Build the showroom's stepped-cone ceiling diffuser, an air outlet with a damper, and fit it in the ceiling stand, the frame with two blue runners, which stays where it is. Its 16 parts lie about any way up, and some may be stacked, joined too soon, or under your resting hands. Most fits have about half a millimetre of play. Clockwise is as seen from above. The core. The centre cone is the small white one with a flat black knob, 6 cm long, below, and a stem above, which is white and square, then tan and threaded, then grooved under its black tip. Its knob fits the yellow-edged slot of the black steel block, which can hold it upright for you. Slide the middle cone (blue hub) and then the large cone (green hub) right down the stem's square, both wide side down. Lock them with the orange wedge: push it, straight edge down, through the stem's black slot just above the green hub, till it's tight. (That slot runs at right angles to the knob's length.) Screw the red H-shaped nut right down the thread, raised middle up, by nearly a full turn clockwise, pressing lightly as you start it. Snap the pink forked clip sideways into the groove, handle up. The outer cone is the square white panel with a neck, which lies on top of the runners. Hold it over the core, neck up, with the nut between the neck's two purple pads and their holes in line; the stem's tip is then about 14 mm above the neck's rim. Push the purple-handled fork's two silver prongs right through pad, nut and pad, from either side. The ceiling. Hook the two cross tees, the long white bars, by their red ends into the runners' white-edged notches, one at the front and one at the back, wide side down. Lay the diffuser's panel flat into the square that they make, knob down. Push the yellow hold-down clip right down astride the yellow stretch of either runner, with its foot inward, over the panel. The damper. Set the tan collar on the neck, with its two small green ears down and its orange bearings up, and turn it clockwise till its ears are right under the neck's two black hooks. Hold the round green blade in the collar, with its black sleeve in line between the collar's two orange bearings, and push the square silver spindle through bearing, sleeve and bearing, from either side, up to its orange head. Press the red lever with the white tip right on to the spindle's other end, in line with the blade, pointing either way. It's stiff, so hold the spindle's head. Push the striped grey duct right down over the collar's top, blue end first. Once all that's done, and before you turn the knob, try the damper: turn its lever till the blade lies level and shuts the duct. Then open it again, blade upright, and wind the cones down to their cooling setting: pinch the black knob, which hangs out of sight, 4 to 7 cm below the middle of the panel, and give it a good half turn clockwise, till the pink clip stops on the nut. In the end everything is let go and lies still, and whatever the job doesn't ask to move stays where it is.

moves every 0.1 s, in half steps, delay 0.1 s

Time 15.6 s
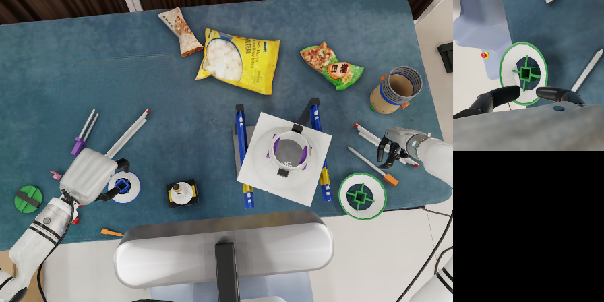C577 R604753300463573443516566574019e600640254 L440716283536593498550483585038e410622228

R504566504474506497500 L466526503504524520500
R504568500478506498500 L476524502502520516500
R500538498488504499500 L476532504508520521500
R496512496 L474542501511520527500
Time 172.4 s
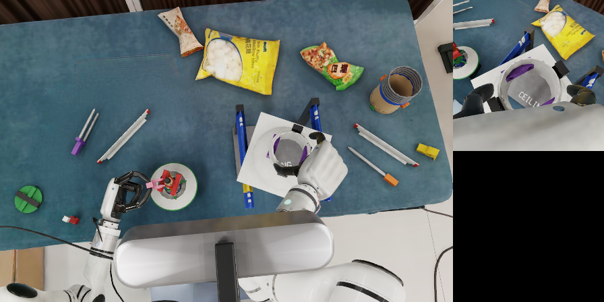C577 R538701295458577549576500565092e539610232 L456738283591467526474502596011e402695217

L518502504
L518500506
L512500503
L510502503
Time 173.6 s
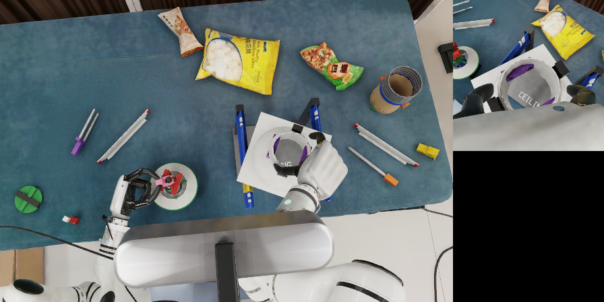C577 R538701295458577549576500565092e539610232 L461737284591466526473502596011e404697219

L504502500
L504502500
L504502500
L504502500
L504502500
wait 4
L502502498
L504502498
L504502500498500502494
L506502501
L504502498
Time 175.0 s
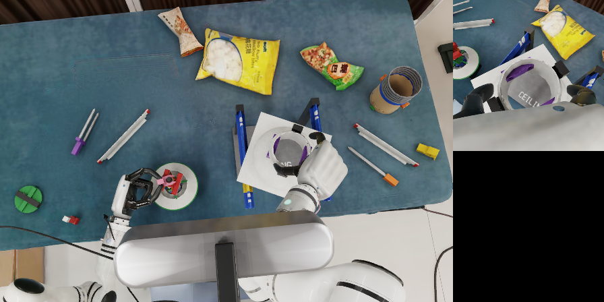C577 R538701295458577549576500565092e539610232 L462737285591467526473503596011e404697219

hold
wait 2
L498502498498500502514
L494502497498500502505
L494502499500500500522
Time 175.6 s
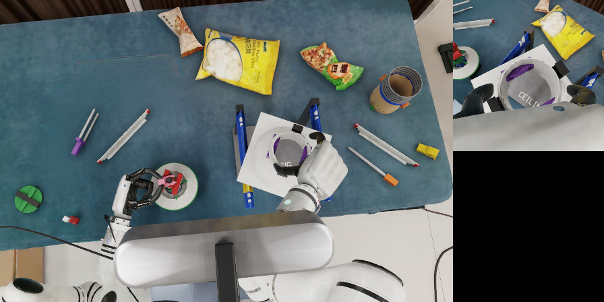C577 R538701295458577549576500565092e539610232 L462737284591467526474503596012e404696219

L496502500500500500520
L498500500500500500512
L498498500500500498505
L496496500
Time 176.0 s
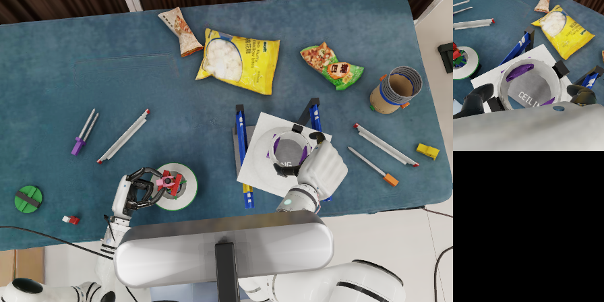C577 R538701295458577549576500565092e539610232 L462738284591468526474504597026e404696219

L496496502
L496496502
L496496502
L496496502
L496496502
L496496500
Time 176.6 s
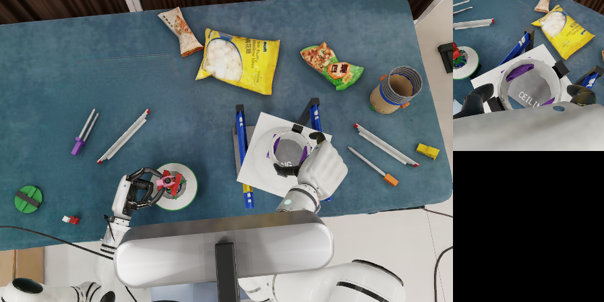C577 R538701295458577549576500565092e539610232 L462738284591467526474504597026e404696219

hold
hold
hold
R496506504 L473508493
R493514507 L447518487
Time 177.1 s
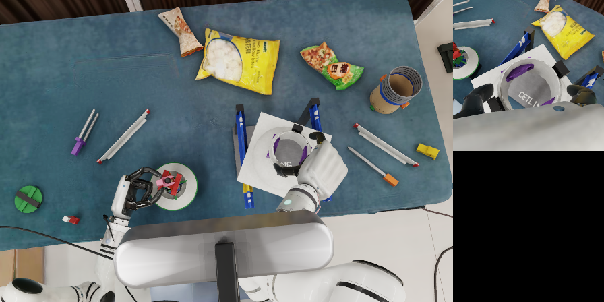C577 R538701295458577549576499565092e538610233 L460738284591466525475504597026e402695219

R493516509 L430508497495492512500
R493514509 L431492507488484519500
R495506506 L453488509491488511500
L454480518489486513500
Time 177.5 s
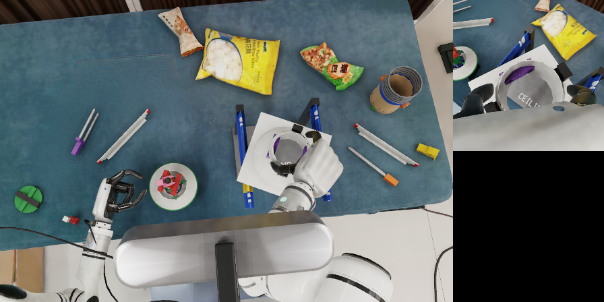C577 R536704297458577549576500565092e536612234 L448738284591475533467507594026e397688217

L447474525484480521500
L460474520491486513500
R500500502500500502460 L462476518489486513500
R500500502500500502460 L453474524482482520500
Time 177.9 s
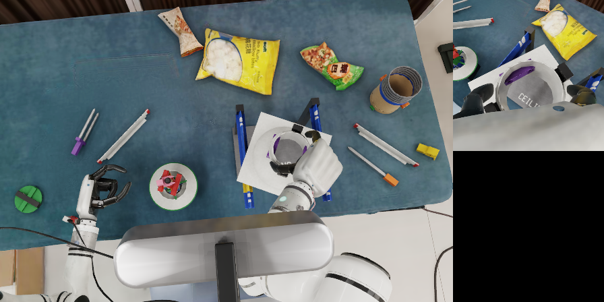C577 R536703297458576549576500565082e536612234 L440735287589490545456511589026e393677218

R500502500500500500460 L462474520489486513500
R500502498500500500460 L462480520489486513500
R500502498498500500460 L451486525484482519500
L441486532482478522500
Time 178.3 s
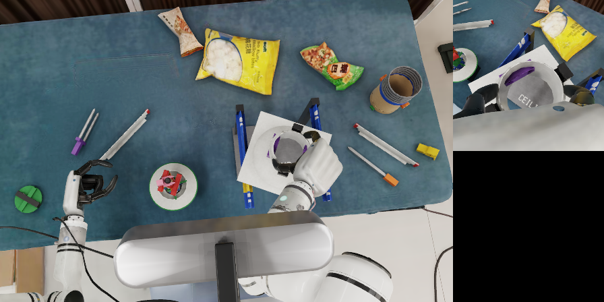C577 R536704297458576549576500565082e536612234 L430731292582506556443514581026e392666221

L441496530482476522500
L445510531482478522500
L445522531482478522500
L468516519489486513500
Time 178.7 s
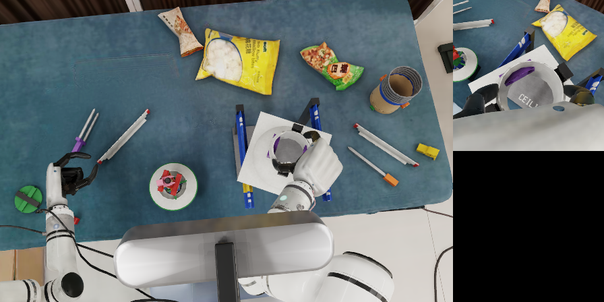C577 R536704297458576549576500565082e537612234 L417734297569529567428514568026e394658226

L474526518491488509500
L466544519486486515500
L468546521486486515500
R500488500 L472548519489488513500e516530522
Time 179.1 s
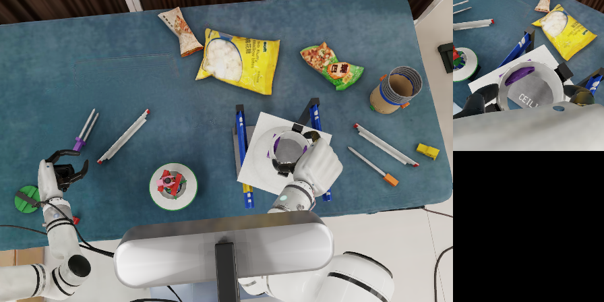C577 R536704297458576549576500565082e537611234 L410740301559540570421511560026e398660231

R500474500 L470554519489486513500e518538522
R500462504 L468560519487484513500
R499458506 L470560521487486513500
R500460504 L470560521487486513500
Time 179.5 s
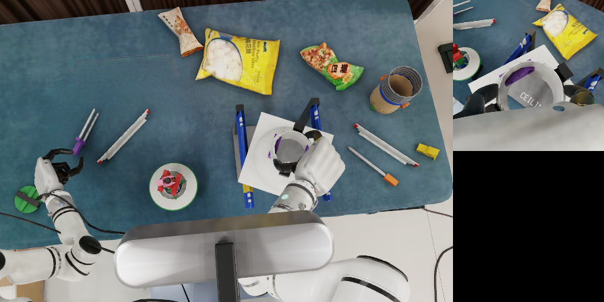C577 R537699296458577547576501565082e541609233 L402752305546553572414507550026e402666236

R500464504 L472556517487486513500
R498474504 L487536513493492507500
R498484504 L491530511495494506500
R500492504 L487530511493492505500
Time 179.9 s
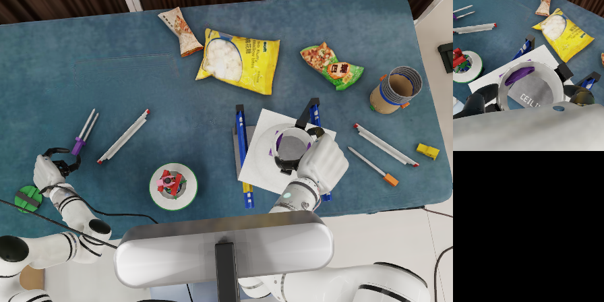C577 R536695296458577548576501565082e544607232 L396760307536560571410503543026e407673240

R500492504 L491530509493494505500
R500492504 L495524508494496503500
R500494504 L495520506496496504500
R500494504 L495514506498496502500
